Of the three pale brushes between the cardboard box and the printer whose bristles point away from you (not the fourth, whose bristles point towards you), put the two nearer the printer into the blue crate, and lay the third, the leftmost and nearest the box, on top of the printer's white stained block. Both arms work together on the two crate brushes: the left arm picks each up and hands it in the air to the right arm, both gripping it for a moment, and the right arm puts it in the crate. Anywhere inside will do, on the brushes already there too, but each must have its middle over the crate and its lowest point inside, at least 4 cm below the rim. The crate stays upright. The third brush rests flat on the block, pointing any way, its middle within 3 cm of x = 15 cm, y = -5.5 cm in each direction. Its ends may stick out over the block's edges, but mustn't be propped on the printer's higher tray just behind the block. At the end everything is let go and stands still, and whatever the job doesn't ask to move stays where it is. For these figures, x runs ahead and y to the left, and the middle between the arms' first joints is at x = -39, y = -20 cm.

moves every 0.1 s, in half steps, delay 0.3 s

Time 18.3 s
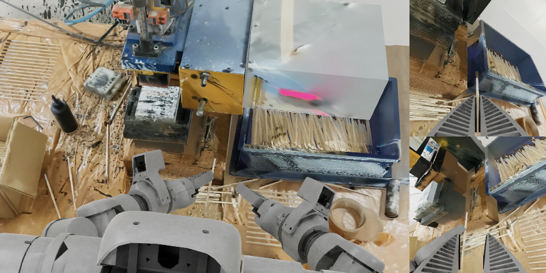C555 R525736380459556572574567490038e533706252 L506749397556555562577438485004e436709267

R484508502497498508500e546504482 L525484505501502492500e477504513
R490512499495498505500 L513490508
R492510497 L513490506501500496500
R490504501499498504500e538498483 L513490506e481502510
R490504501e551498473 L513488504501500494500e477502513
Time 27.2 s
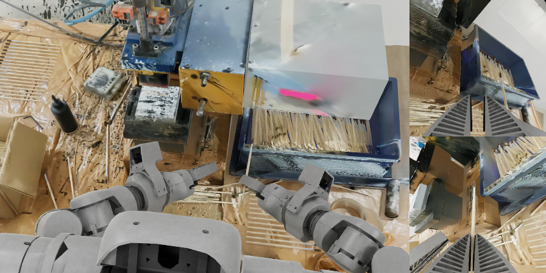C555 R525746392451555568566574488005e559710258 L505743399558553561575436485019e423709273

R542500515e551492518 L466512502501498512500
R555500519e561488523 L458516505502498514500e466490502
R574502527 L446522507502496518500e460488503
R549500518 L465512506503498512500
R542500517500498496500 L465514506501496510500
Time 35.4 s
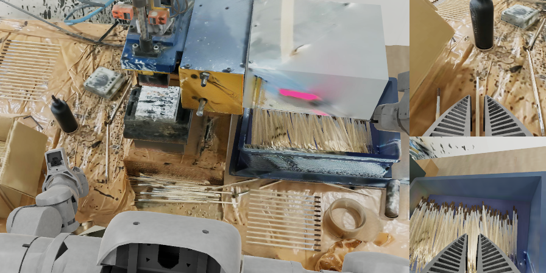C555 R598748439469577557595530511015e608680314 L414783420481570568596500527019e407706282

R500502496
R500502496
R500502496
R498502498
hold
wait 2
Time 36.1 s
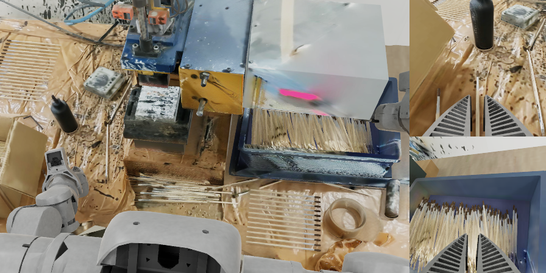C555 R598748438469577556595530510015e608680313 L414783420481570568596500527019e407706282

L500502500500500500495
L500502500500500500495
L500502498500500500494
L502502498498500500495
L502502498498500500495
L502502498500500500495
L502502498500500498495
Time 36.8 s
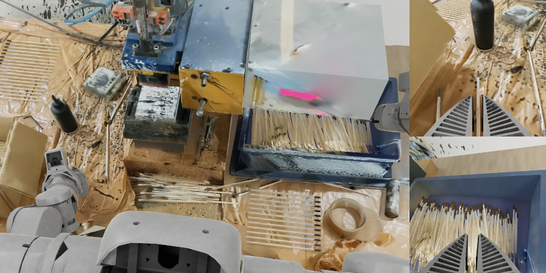C555 R598748438469577556595530510015e608680314 L414783420481570569596500527011e407707282

hold
hold
L500502496
L500502496498500500507
L501502496
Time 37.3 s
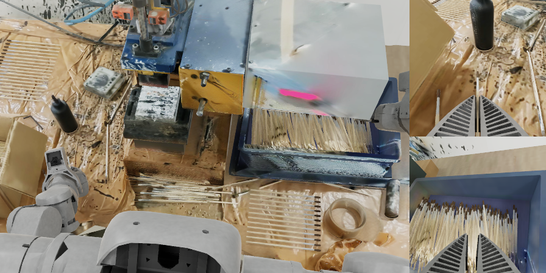C555 R598748438469577556595531510015e608680314 L414783420481570569596500527004e407707282

hold
hold
hold
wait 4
R486500482501504510500 L510478485
R471498465500508518500 L520454469500502498500
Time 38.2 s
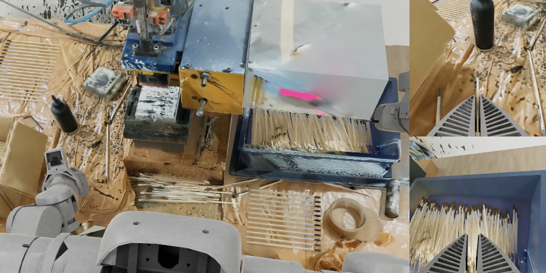C555 R598748438469577556595531510015e608680314 L414783420481571568596500527004e407707282

R470510451498510518500 L519440461
R481514464497506510500 L509462473
R481516464497508510507 L522478469501500496500
R475502465500510516507 L537480459501502494500
R468510452499510520500 L550478449501504492500
R477514463498506512500 L532486466
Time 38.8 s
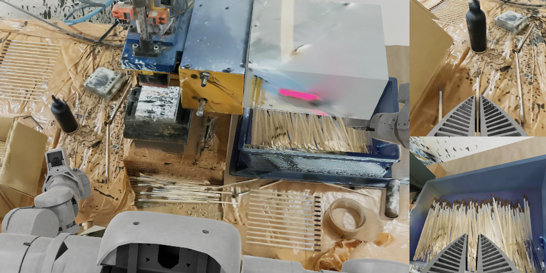C555 R592747432463572559590542504016e609683305 L419774413483571568597499526004e408705276

R475514463498506512500 L533488470499502494500
R467502462500510516500 L546482466501504492500
R460508453500512520500 L557478459501506490500
R471516461498506512500 L535486473501502494500
R467514460497506510507e494508452 L540484485503504492500
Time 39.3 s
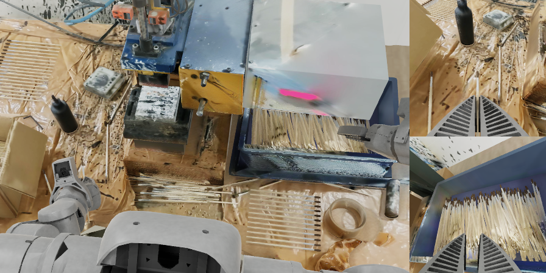C555 R586746425459567561585553499020e609686295 L428771405488572569597494523004e410703268

R459500461500508514507 L553478487502506488500
R449506450498508516505 L566472484502506484500e520496479
R465510462497506510500 L543482489501504490500e518500484
R464506466499504508500 L546484494501506490500
R455498465501506510500 L558480497502508486500
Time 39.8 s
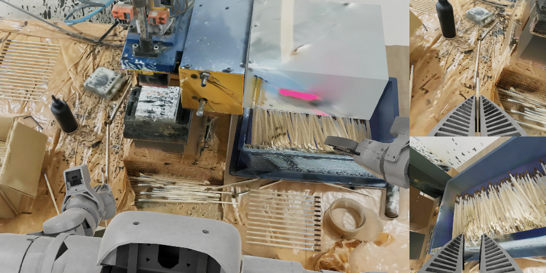C555 R576745415454561565576565492026e606690281 L443766398499572569597484518004e411701262

R444498459499506510500 L572474497502510482500
R462502468499504506500 L544482499500506488500
R462500472500502504500 L545482504502506488500
R454496471500504504500 L560478509502508486500
R443496465501504506500 L572474509502508482500
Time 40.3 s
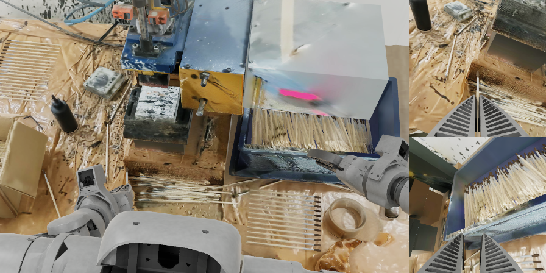C555 R565745406452557567570571489026e601693270 L457762396512572569596473512004e415702260

R463496476 L546480510502506488500
R465498476 L545480508502506488500
R457496475 L560480509502508484500
R444494469 L572478509502510482500
R463498478 L545484506500506488500
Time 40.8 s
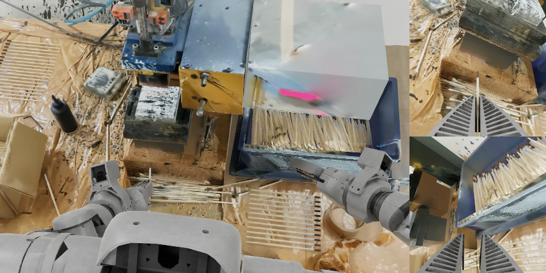C555 R554744400451555568567573488026e596695261 L471758396525569568592462506004e417704262

R465500478 L545484506500506488500
R456500473 L560482509502508486500
R443496467500502500500 L572478509502510482500
R465498478 L545482508502506488500
R465498480 L543484509502506488500
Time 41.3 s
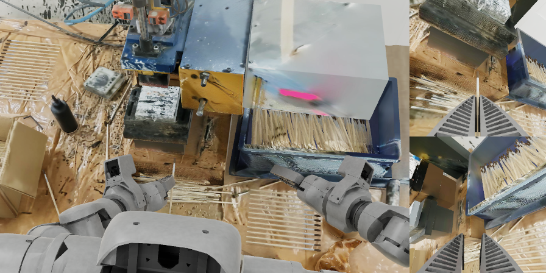C555 R544743395451555568567574488026e592696256 L483754397536565567587451500004e419706265

R455498475 L558480509502506484500
R446494470500500502500 L564476512502506482500
R465494480 L544480513500504488500
R476498485 L534484512501504490500
R476498485 L533488508501504490500
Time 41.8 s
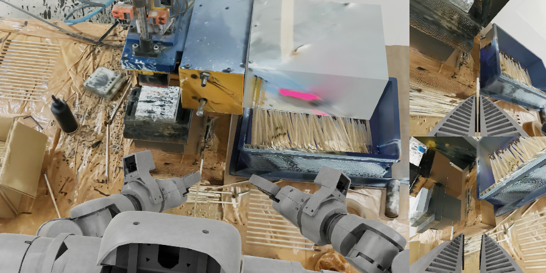C555 R530742387451555568566574488026e585697249 L500749397551558563579439492003e422708269

R476498485e476504483 L533490506501504490500
R480498488e478504487 L527490509501502492500
R485500490 L521488509501502494500
R489500493 L515490510503502494500
R493500495 L513492506
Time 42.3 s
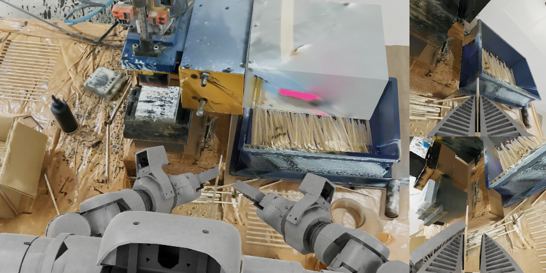C555 R522740383451555568565575488026e581697245 L510746398559554561573433489003e424710273

R496500497 L507496507
R496502497 L505496509500498498500
R496502497 L503496512500498498500
R496500497 L505496509501500496500
R498500498 L505498505
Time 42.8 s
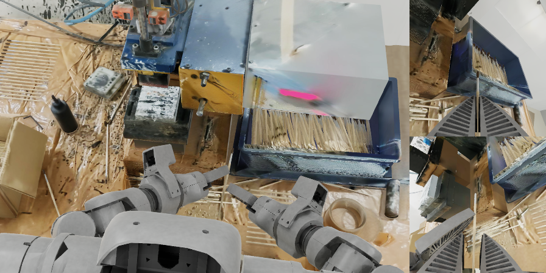C555 R519740381450555568565575488026e579698243 L515744398562551559570430487003e425710274

L499498506
R504502500 L495498507
R506502499 L495498507
R504500501 L495498507
R504500503 L495498509
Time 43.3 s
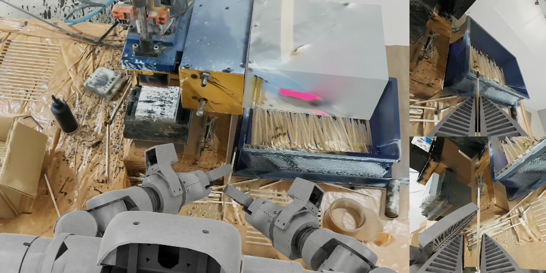C555 R517740381450555568565575488026e578698242 L516744399563550559569429486003e425711275

R504500503 L495498509
R504500503 L495498507
R504500503 L495498507
R504500503 L495498507
L495498507
L495498507
L495500505
L496500502
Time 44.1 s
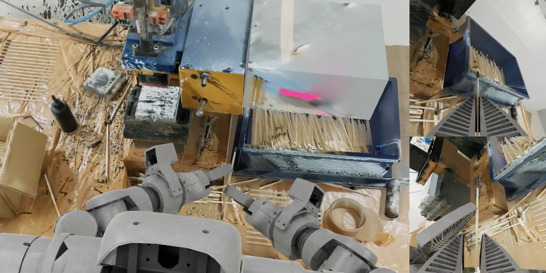C555 R517740381451555568566574487026e578697242 L516744399563550559569429486003e425711275

L496502502
L496502502
L496500502
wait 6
R493508511
R486514520
R495510523
R499510522
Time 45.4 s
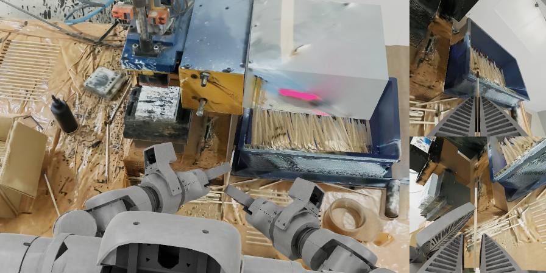C555 R517741381451555568566574488026e578698243 L516744400563549560569429486003e425711275

R499512520502500498500
R498510518
R496506517
R498504512
R501504512502500500495
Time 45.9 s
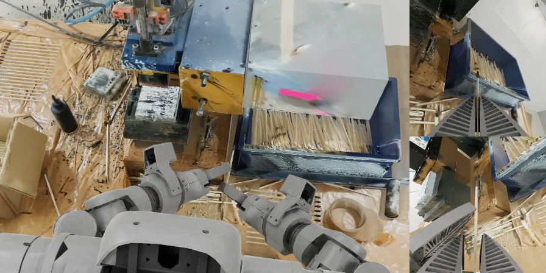C555 R515744384451555568566574488026e577700246 L516744400563549560569429486003e425711275

R499506510502500500495
R495506511500500500494
R497504510
R501504510500500500495
R500504504500500500494
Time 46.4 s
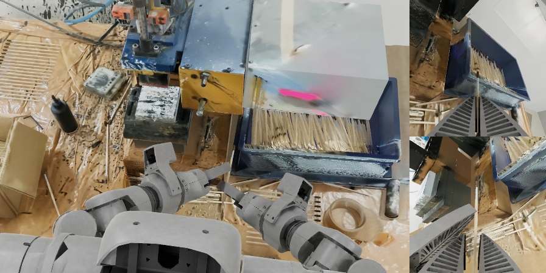C555 R513745387450554568566574489021e576702248 L516744400563549560569429486003e425711275

R500502502500500500494
R500500502500500500495
R500500502500500500495
R500500502500500500495
R500500502500500500495 L502500500500500500507
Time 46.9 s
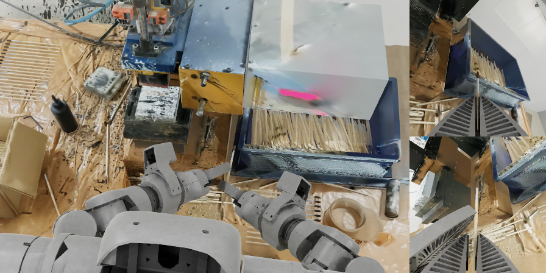C555 R513746388450554568566574489011e575703249 L516744400563549560569429486003e425711275

R500498502500500500495
R498496502500500500495
R498496502
R496496500500500500507
R496496500
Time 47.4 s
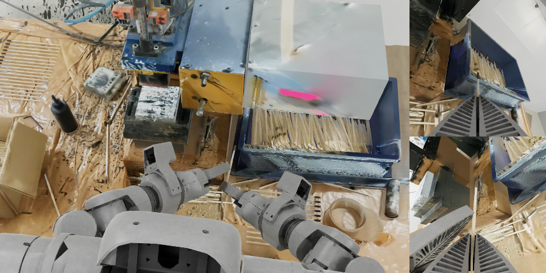C555 R513746388451554568566574489005e575703249 L516743400563549560569429487000e425711275

R496496500
R496496500
R496496500
R496496500 L500502498500500500518
R496496500 L500500498500500500518
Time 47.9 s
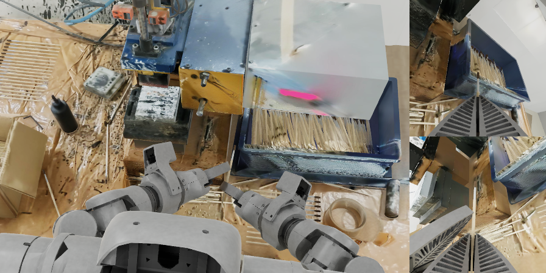C555 R513746388451555568566574488005e575703249 L516743400563549560569429487000e425711275

R496496500 L500500498500500500512
L500500502
L500502502
L500504502
L502504502
L502504502
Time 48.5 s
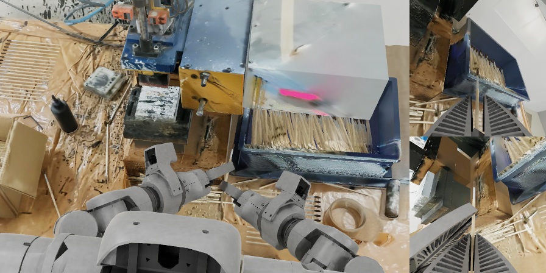C555 R513746388451554568566574489005e575703250 L516744399563550560569429486017e425711275

L498502502500500500495
L496500502500500500495
L496500502500500500494
L498502502500500500495
L498502500500500500495
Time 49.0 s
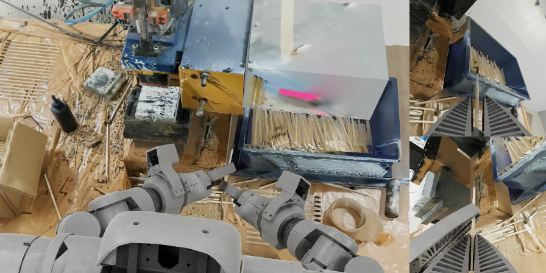C555 R513746388451554568566574489005e575703250 L517744399563550560569429486014e425711275

L500500500500500500495
L500500500500500500495
L500500500500500500495
L498498500500500500515
L498498500500500500515
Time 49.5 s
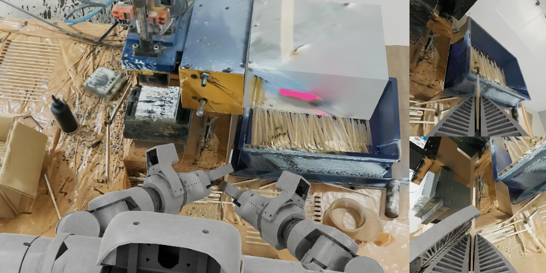C555 R513746388451554568566574489005e575703250 L517745399563550560569429486005e425711275

L494494499500500500513
L488488498
R530500510 L467488496500498504500
R557500521 L449492492503496508500
R570502526 L442494491503496510500
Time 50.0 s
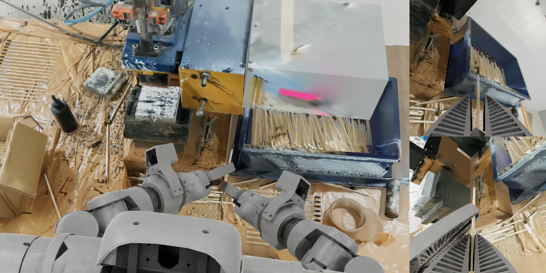C555 R513746388451554568566574489005e576703250 L516744399563550560569429486018e425710275

R544502515 L463496491503498508500
R544502515502498498500 L461508495503496510500
R557500521 L447520498506494515500
R570500526 L436520502506492517500
R544500517 L458510501503494512500
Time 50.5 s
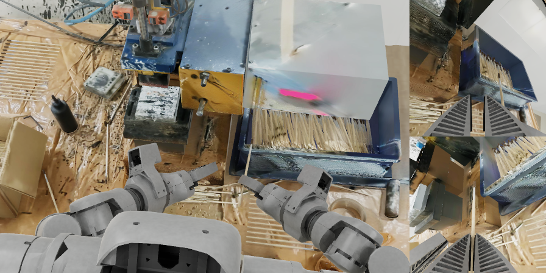C555 R525746392451554568566574488005e581702253 L506743398558552562574434487018e421708271

R544500517500498498500 L458512501505494511500
R557500521 L444516503508494515500
R572500527 L439518499506494517500
R546500516 L458512501503494512500
R547500518500498496500 L456512503505494511500
